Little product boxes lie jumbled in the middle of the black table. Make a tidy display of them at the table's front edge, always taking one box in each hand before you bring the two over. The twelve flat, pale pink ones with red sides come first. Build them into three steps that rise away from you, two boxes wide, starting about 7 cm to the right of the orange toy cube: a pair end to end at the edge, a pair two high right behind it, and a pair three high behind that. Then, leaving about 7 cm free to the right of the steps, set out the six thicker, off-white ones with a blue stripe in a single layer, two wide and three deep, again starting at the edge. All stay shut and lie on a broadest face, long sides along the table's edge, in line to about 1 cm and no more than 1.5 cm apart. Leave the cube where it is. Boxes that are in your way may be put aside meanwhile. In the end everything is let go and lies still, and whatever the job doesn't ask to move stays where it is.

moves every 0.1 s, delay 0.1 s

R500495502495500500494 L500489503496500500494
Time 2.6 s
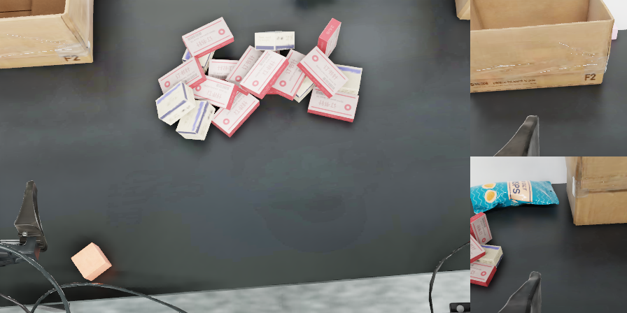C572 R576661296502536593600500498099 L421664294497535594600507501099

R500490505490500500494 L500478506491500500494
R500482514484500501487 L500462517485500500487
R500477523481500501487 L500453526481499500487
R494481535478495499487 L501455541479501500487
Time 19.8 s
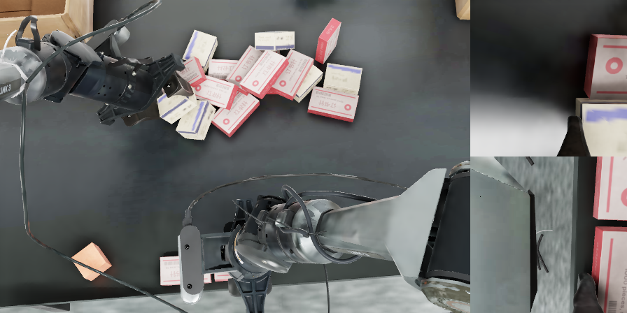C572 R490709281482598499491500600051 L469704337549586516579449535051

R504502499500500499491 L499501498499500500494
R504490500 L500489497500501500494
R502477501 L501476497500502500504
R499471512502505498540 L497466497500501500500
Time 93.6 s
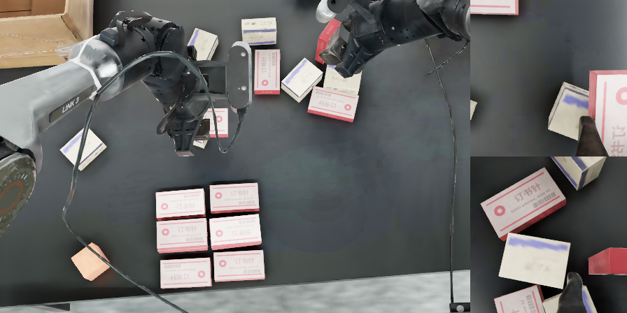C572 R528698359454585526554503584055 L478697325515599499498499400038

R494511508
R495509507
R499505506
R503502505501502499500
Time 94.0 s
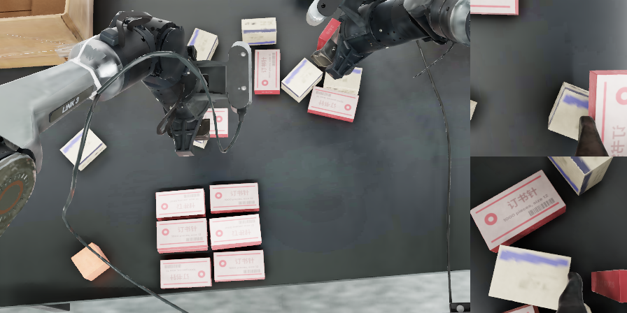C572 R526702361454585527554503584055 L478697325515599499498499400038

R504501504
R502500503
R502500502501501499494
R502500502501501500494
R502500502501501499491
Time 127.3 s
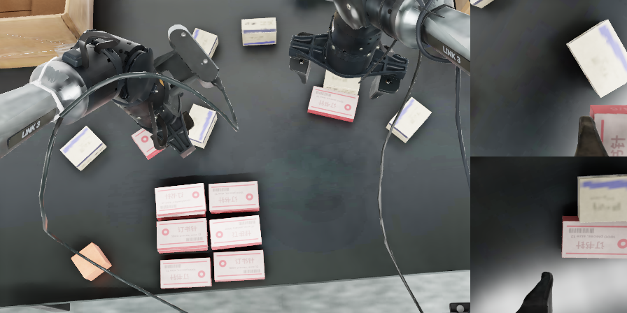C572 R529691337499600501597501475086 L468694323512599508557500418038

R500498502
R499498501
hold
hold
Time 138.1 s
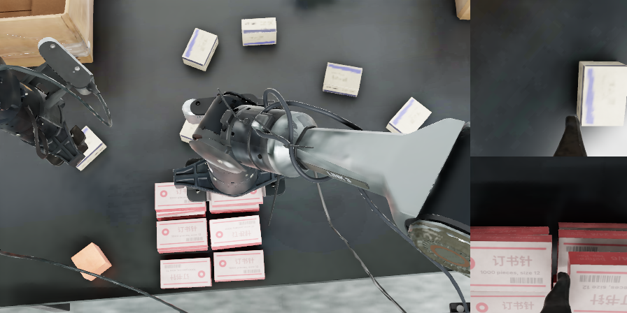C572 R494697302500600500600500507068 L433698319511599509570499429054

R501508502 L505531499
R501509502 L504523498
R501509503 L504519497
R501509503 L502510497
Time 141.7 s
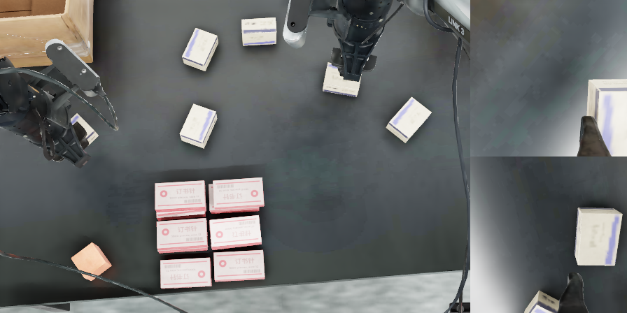C572 R530688350499600500519500598055 L433696320511599511569500428036

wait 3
R501513499
R501527497499501500500
R502540497
R501547497
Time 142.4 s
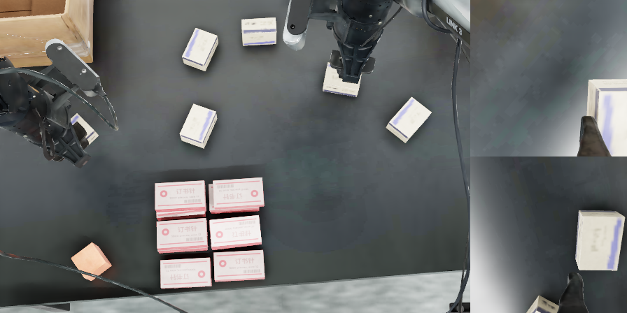C572 R530693349499600499520501598055 L433696320511599511569500428036

R501541498
R500534499
R500525499
R501521499
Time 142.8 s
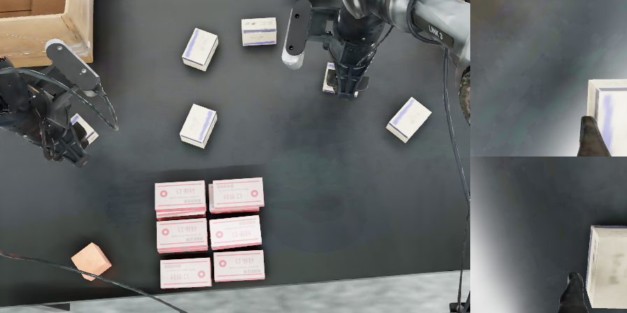C572 R530705349499600499520501598055 L433696320511599511569500428036

R500513499
R500506501501500500500
R500503500501500500494
R500502500501500500494
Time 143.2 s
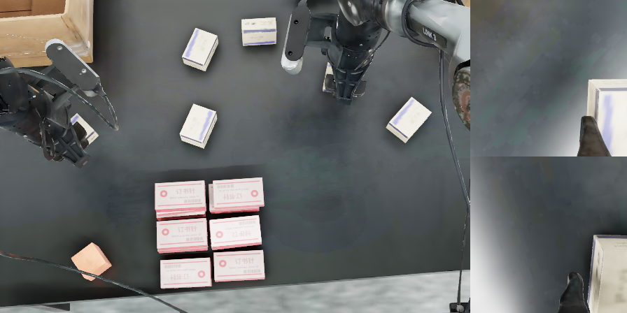C572 R530707349499600500520501598052 L433696320511599511569500428036

R500502499500500500487
R501502499500500500487
R501502499500500500487
R501502499500500500487
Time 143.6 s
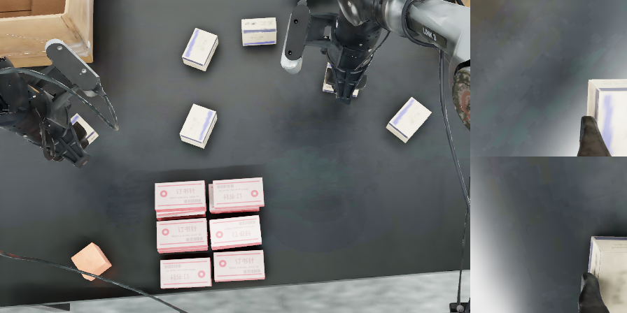C572 R530707350499600500520500598036 L433696320511599511569500428036

R501502498500500500487
R500502498500500500487
R501491498500500500494
R501480497500500500494
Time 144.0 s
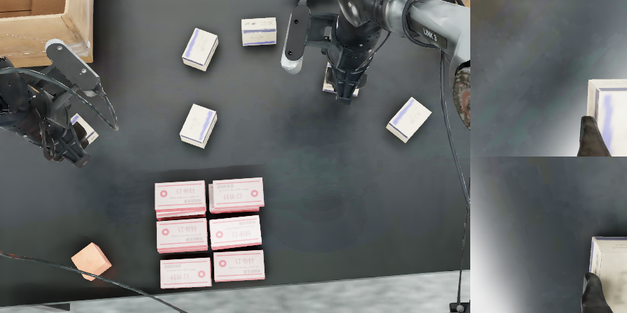C572 R530707350499600500520500598035 L433696320511599511569500428036

R501475497499500500494
R500471499499500500504
R500474499
R499475501
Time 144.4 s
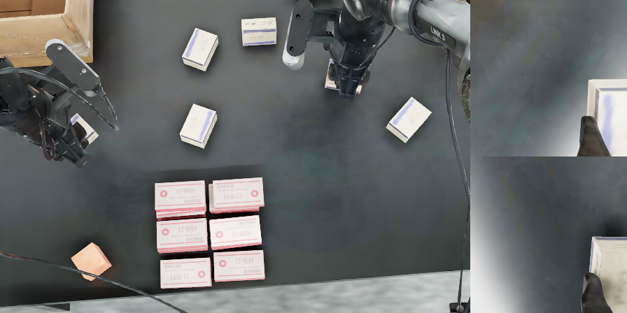C572 R530701349499600500520500598036 L433696320511599511569500428036

R499481502
R499486502
R499490502
R499491502
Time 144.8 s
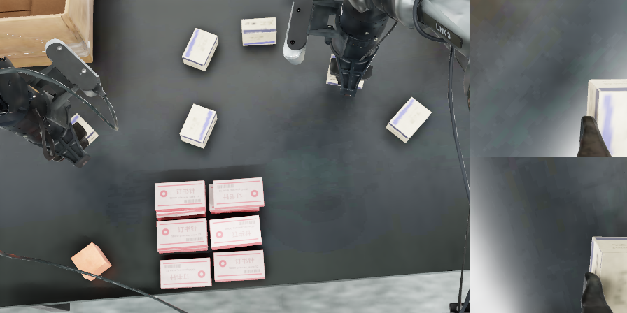C572 R530699349499600499520501598036 L433696320511599511569500428036

R499491502
R499491502
R499492502
R499495501
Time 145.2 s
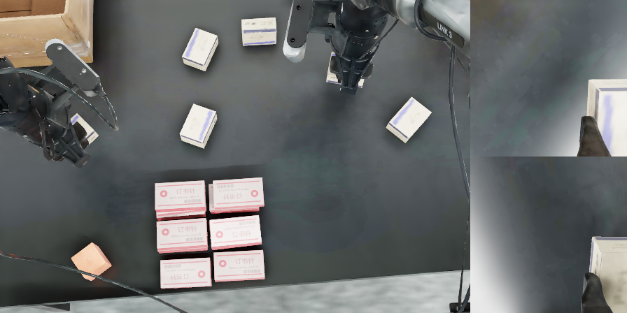C572 R530697349499600500520500598036 L433696320511599511569500428036

hold
hold
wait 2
R501500491500499501500
R501501482501498502500
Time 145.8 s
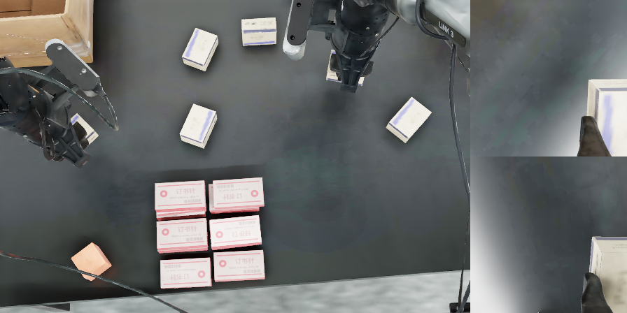C572 R530696349498600500520500598036 L433696320511599511569500428036

R503502464500496503500
R504504453501494505500
R505504440501492507500
R505504432501490509500
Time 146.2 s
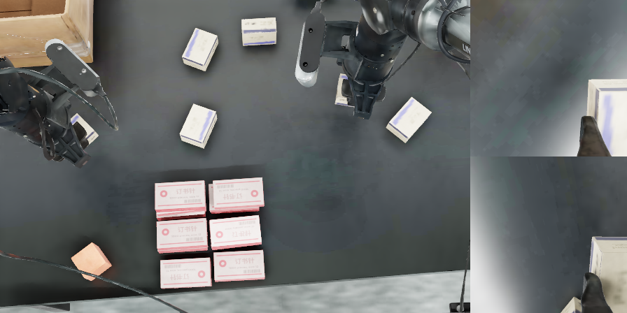C572 R533695337495600499516502599036 L433696320511599511569500428036

R506504428502489510500
R506504427502489510500
R507504427502489510500
R507503427502489509500
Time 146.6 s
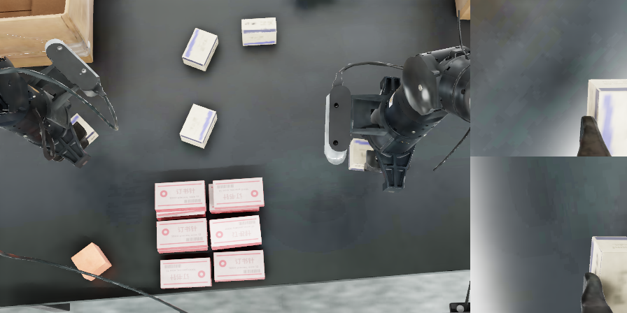C572 R536695309483598498503503600036 L433696320511599511569500428036

R508506431503490508500
R508510435503491507500
R508520450502493505500
R508529464500495502500
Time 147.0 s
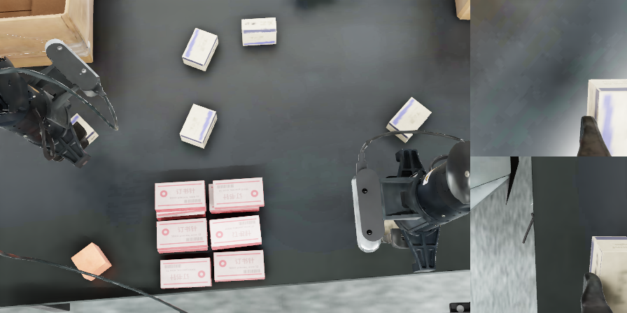C572 R538696290475597497494501600036 L433696320511599511569500428036

R506529482500497500500
R505528491
R505523495
R506520493
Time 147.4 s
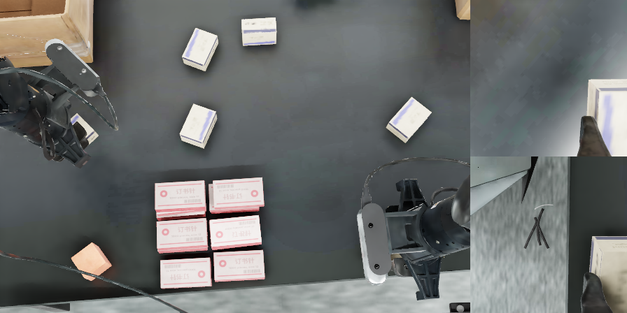C572 R539704285472596498491499600036 L433696320511599511569500428036

R504512496500499499500 L509499496499502500500
R503506498500499499500 L519497492499503500500
R504505497499500498514 L534494484499506500500
R505504497 L545493478499508500500
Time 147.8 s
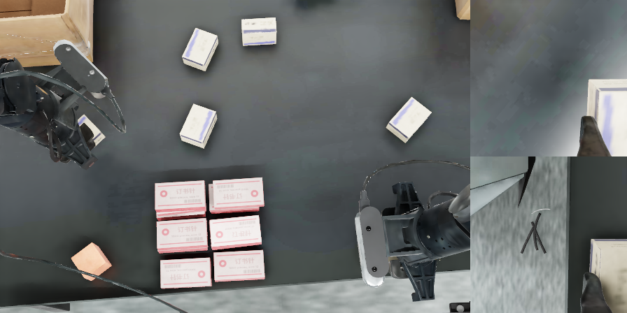C572 R538706285470595499491498600040 L439695319512599511567500425036

R505504497499500497496 L556494470499511500500
R505504497499500498490 L562495464498513501500
R505496496499499498500 L565497462498514501500
R505488495499498498500 L565499462498515501500
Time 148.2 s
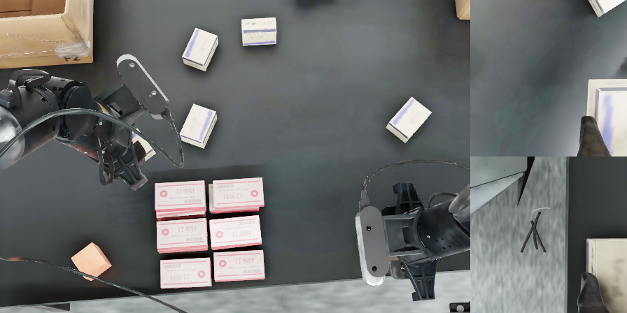C572 R539706285470596499491498600038 L457693311513599509556500417036

R511482501499498497500 L567499466499515501500
R517479507499497497500 L568500467499516501500
R531481518500492495515 L568503467499516501500
R542483527501487494516 L567504466498516501500
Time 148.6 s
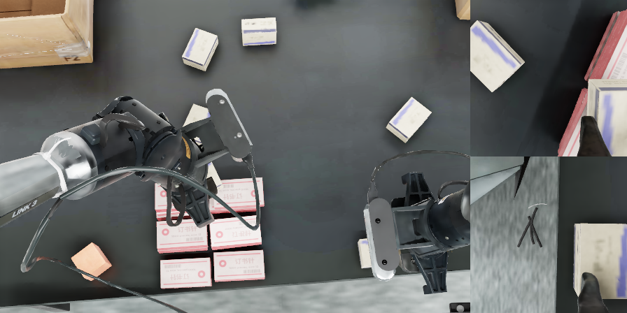C572 R542700288472596500489497599042 L480691300515599506539500408036

R549483537503481491508 L567505466499515501500
R551482542504476490500 L566505466499515501500
R541481549503470488500 L563505468499514501500
R531481554502466486500 L559505470499513502500
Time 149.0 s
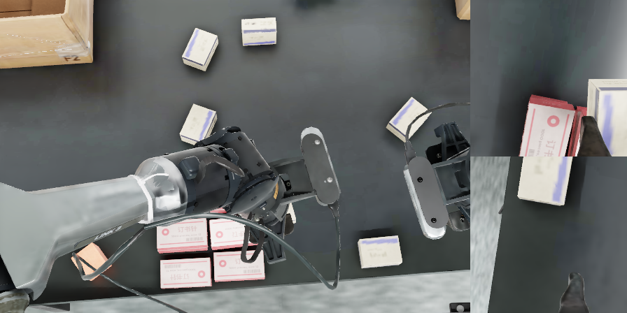C572 R556692305481598501466492594054 L507691289516599502518499402036

R511480556501466486500 L548506475499510502500
R496480556501468487500 L539507479500508502500
R484486546499474489500 L525512484500505501500
R480491539498480491500 L516516488500503501500
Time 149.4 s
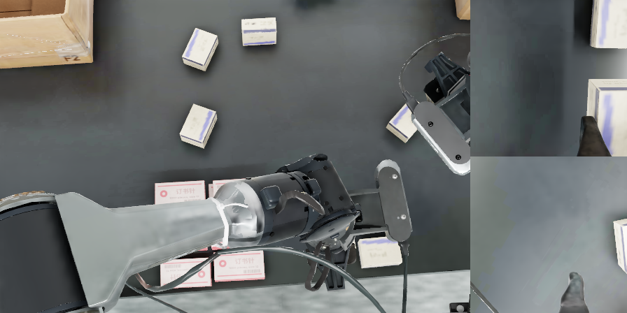C572 R555685325493600502435494576054 L522691282516599501508500400036

R485504525498487493500 L506519492
R490513515498492495500 L501519496
R496514505498496497500 L501514499
R499509502 L499511499
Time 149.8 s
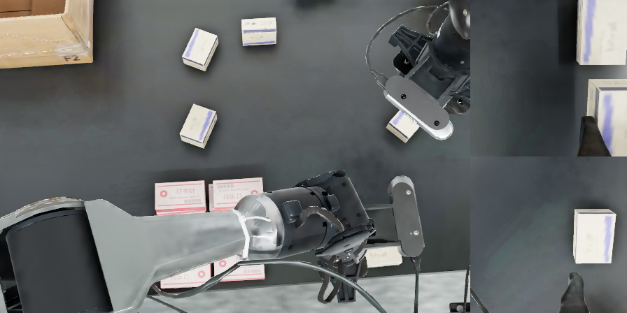C572 R550686331498600499426499567054 L523695280516599500506499400036

R500504502 L498509499
R500503502 L498509499
R501503502 L498509499
R501502501 L498509499
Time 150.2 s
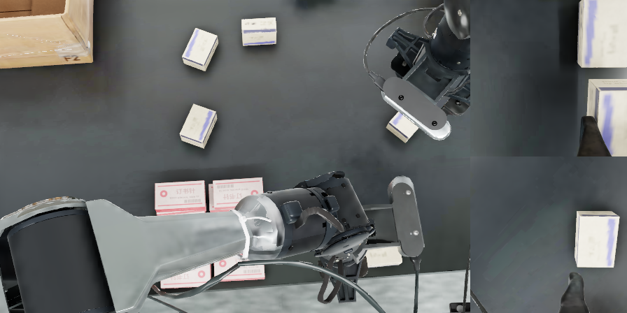C572 R550687331499600498426500567054 L523695280516599501507499400036

L498507499
L498504499
hold
hold
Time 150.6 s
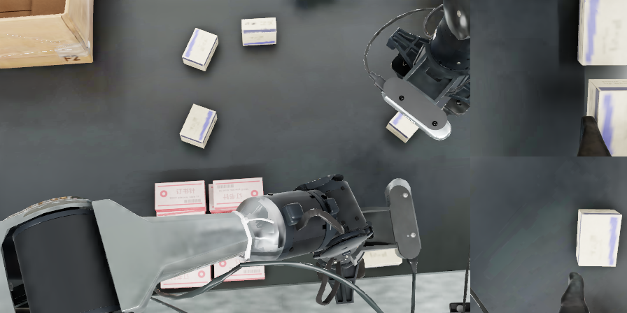C572 R550687331499600499426500567054 L523697280515599500507499400036

hold
hold
R500514498 L499509503
R500527497 L497518505
R501539496 L497523505499499500500
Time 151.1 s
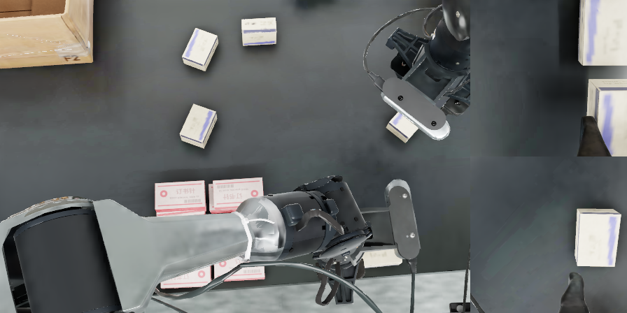C572 R550689331499600499426500567054 L523698280515599501507499400036

R501544495498501500500 L498523504
R501539496 L500518503
R501532497 L501514502
R500523497 L501508500499501499500
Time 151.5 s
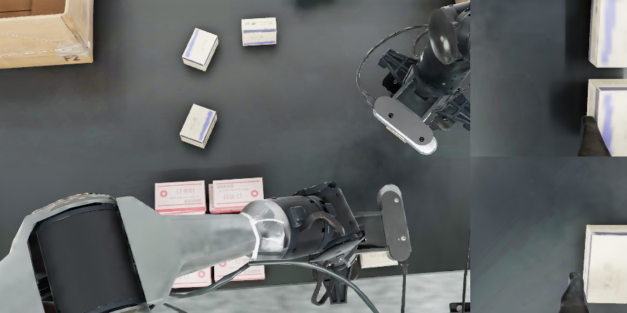C572 R550702331499600499426500567054 L522706280514599501507500400036

R500518496 L501504498
R500511497 L500501498500501500514
R500505499500500500500
R500502498500500500494 L500500500500500500496
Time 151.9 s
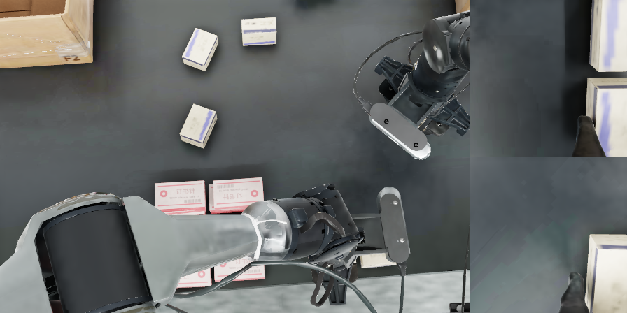C572 R550707332499600499426500567054 L522707280515599500506500400044

R500500498500500500494 L500500500499500500491
R501501497500500500487 L501487502500500500500
R501501497499500500487 L502473503501500499500
R501501497499500500487 L492469510499495500516
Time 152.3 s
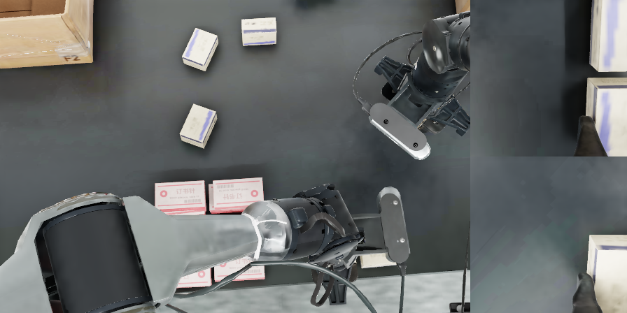C572 R550707332499600500426500567040 L522706280515599500506499400039

R501501496499500500487 L484469518498491501516
R500501497499500500487 L470475533497482502508
R500501497499500500494 L458480543495474504500
R501491496499500500494 L449481550494466505500
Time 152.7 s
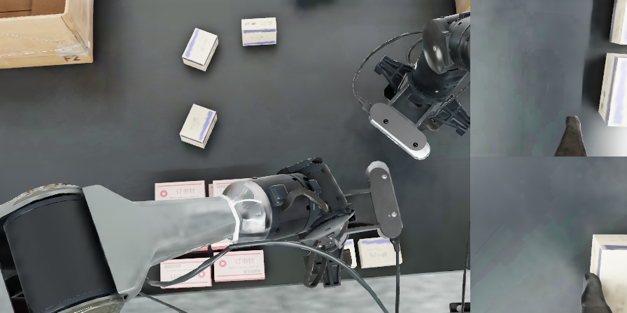C572 R550707332499600500426499567036 L515698289513599501521498402054

R501481496500500500494 L446479553494462505500
R500475497499500500504 L444477553495459505500
R500473498 L444477554495458506500
R500476499 L444477553496459506500
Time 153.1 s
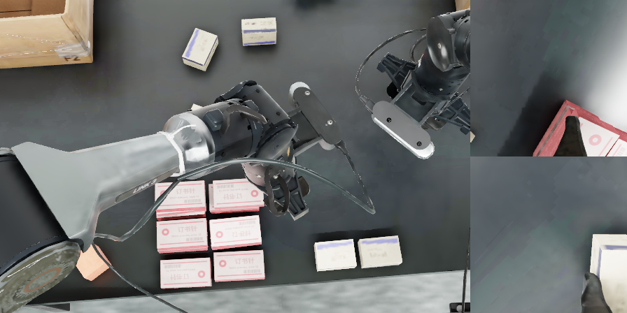C572 R550702330499600499426500567036 L498692306508600500561495421054

R499476502 L445475555497461506500
R499482503 L452477551499466504500
R499488504 L457479546500471503500
R499492504 L469492532500480503500
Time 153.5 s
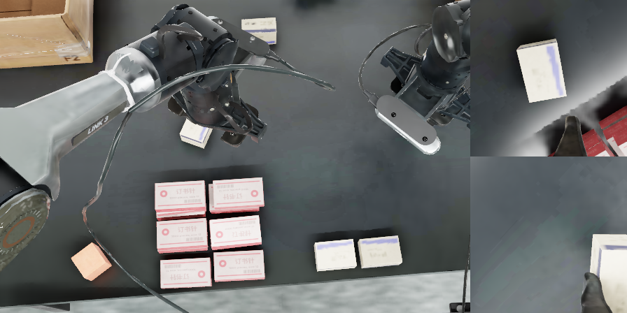C572 R550698330500600498426501567036 L483687321503600499586497449054

R499493504 L479504522500488502500
R498494504 L490508510499494502500
R498494504 L495505505
R499495503 L498500504
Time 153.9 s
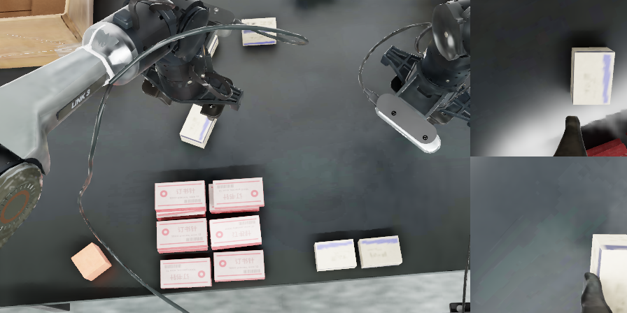C572 R550697330499600498426501567036 L476688327501600498592499461054

R500497501 L499498504
R500498500 L500498503
L499498503
L499498503
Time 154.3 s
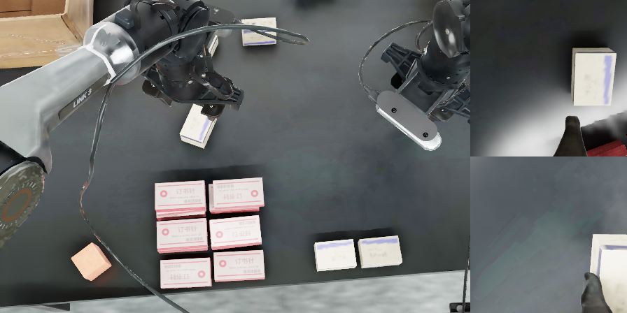C572 R550696331499600499426500567036 L477688327501600498592499461054

L499499502
hold
hold
hold
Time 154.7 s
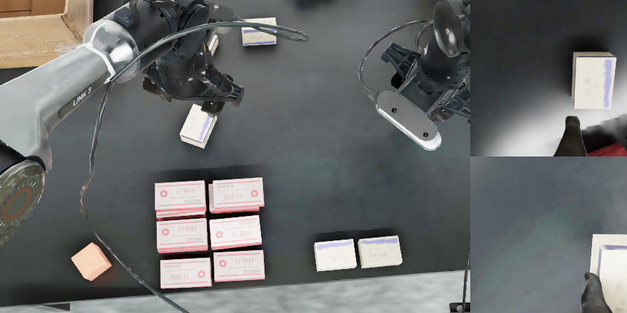C572 R550696331499600499426500567036 L477688328501600499592499462054

L500512500
L500524500
L499537499
L499544499
L500540499
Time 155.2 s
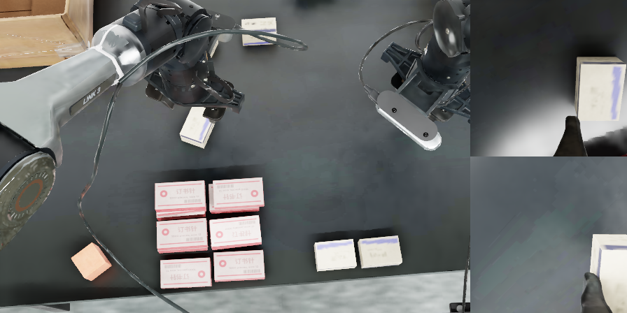C572 R550696331499600499426500567036 L476697328500600498592499462054

L500533499
L500524499
L500520499
L499513498
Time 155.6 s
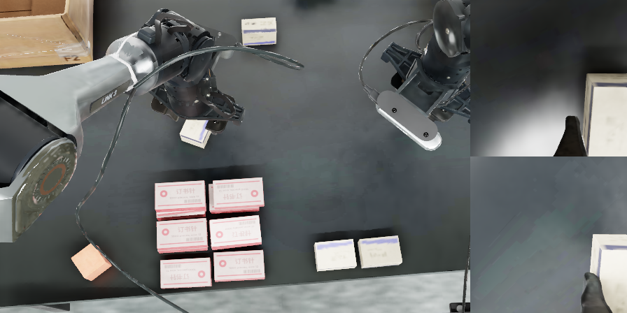C572 R550696331499600499426500567036 L476706328500600498592499462054

L499507498
L499504498500500500494
L499503498500500500494
L499503498500500500487
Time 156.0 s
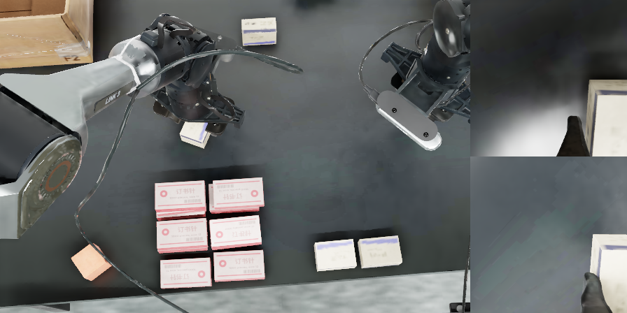C572 R550696331499600499426500567036 L476707328500600498593499462049

L499503498500500499487
L499502498500500500487
L500501498500500500487
L500500499500500500487
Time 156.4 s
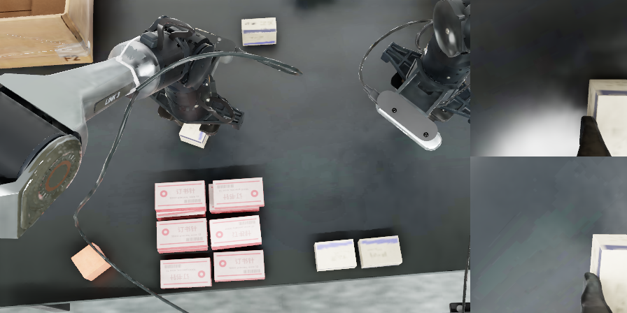C572 R550696331499600499426500567036 L476708328500600499593499462036

L500500499500500500494
L501489500501500499494
L502477501501500499494
L501472501501500499504
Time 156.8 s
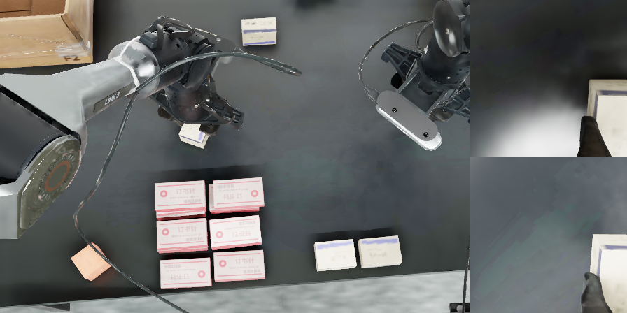C572 R550696331499600499426500567036 L476707328501600499593499462036

L501469500
L501472500500500500500
L501474501
L502480502
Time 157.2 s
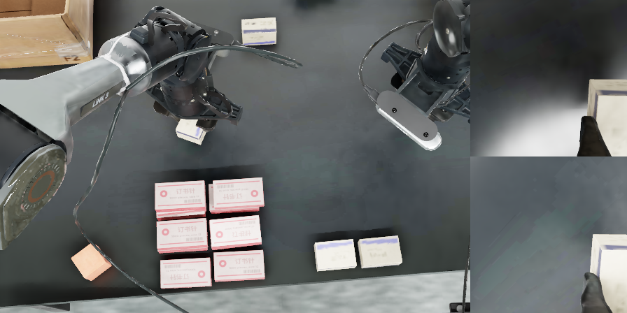C572 R550696331499600499426500567036 L476701327500600498593499462036

L502486503
L503489503
L503490504
L503490504
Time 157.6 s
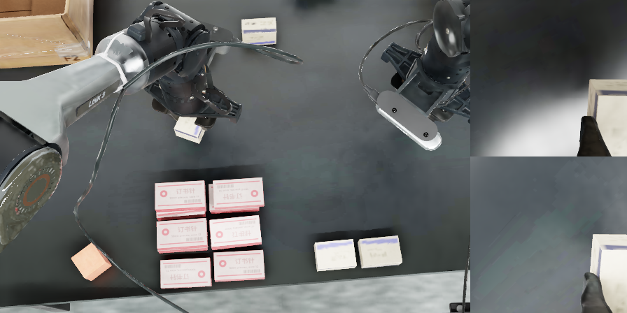C572 R550696331499600499426500567036 L476699327500600498593499462036

L503490504
L503492503
L501495501
L500497501
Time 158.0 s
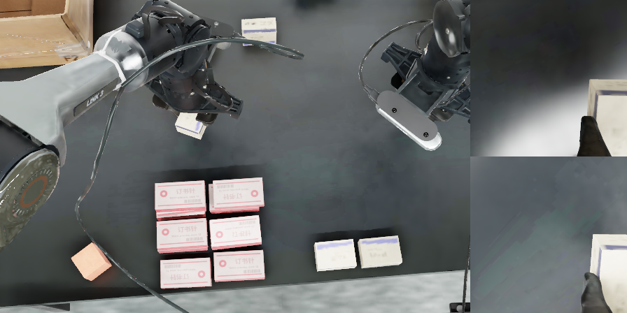C572 R550696331499600499426500567036 L476697328501600499593499462036

hold
hold
hold
hold
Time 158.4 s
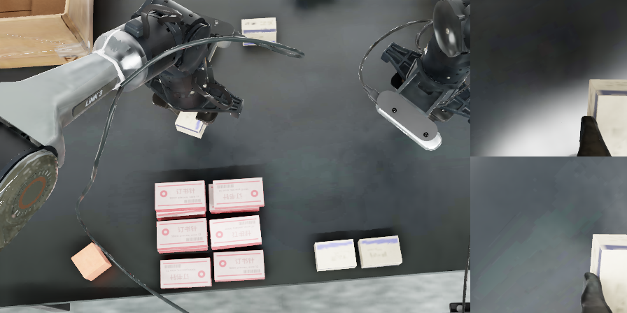C572 R550696331499600499426500567036 L476696328501600499593499462036

R495500492500505500500 L506499493500504500500
R491499483501510500500 L512499487500508500500
R485499466500520500500 L519498478500513500500
R481499453500528501500 L524498470499517501500
R476498442500537501500 L522499471499517501500
